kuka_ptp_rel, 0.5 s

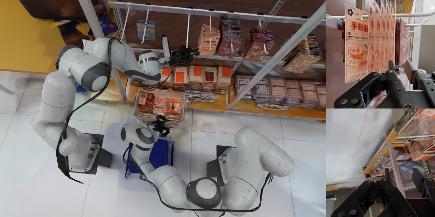R joints -37 -78 114 -110 32 100 130, 181 -55 463, 40 -69 -60, 92 34 21, 41. L joints -33 38 -6 -103 -139 109 -25, 535 -167 735, 21 -94 26, -98 -21 2, 23. Camera -159 -25 1583, 37 2 -93, 9 -100 1

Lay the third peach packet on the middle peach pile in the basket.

R: GRIP(40.3)
L: PTP_REL {A1 0.12, A2 0.02, A3 -0.13, A4 0.02, A5 0.19, A6 0.12, A7 -0.06}
